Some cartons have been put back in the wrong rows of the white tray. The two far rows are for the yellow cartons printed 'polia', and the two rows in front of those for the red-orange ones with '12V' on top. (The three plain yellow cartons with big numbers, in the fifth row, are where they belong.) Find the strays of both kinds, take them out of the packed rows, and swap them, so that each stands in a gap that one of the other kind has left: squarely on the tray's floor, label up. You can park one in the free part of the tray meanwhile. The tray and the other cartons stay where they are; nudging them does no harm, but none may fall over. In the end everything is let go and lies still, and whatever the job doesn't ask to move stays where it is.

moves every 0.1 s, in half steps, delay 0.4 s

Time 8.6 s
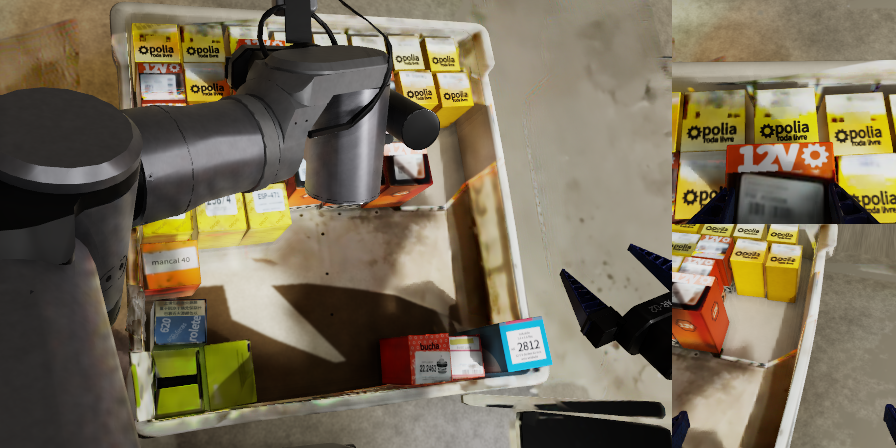C567 R630651291473557578594498534104e664568186 L533669350490576564599501514051e490588275

L506486503
L501492506
L501492506
L501492506
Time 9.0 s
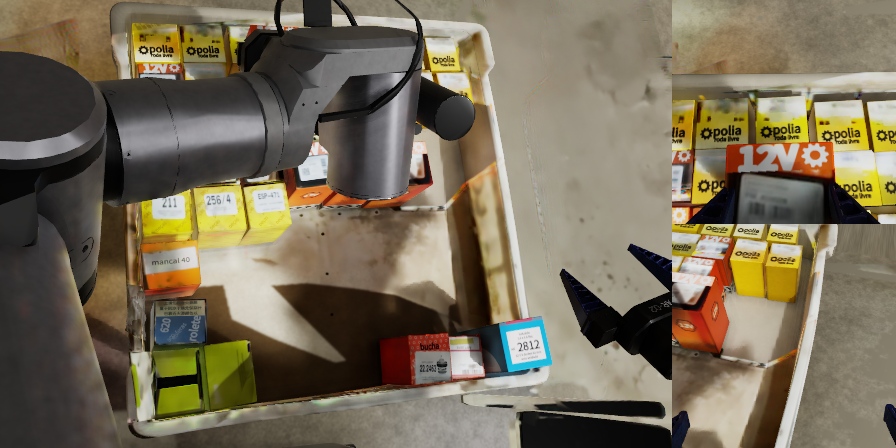C567 R630651291473557578594498534104e664568186 L535659348491576564599501513051e486584276

L501492506
L500494504
L500496504
L502496502
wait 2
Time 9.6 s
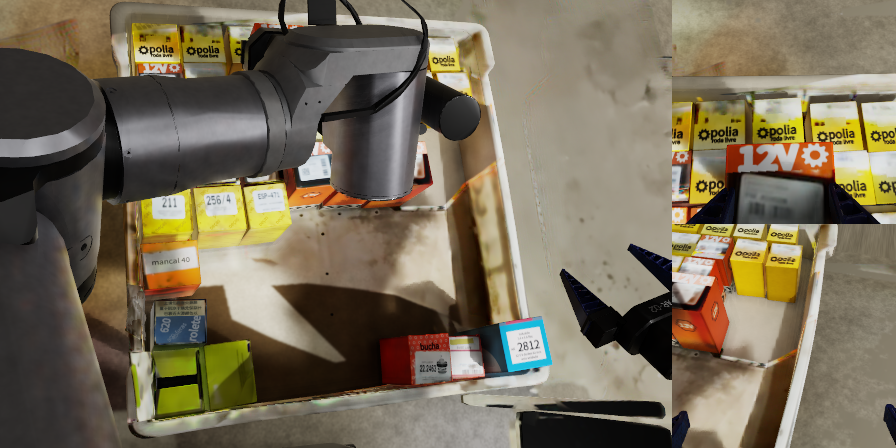C567 R630651291473557578594498534104e664568186 L536658348491576565599500513051e486584277

hold
L516506480e506504499
L553514427496502502500e525512497
L594522364494506501500e547522495
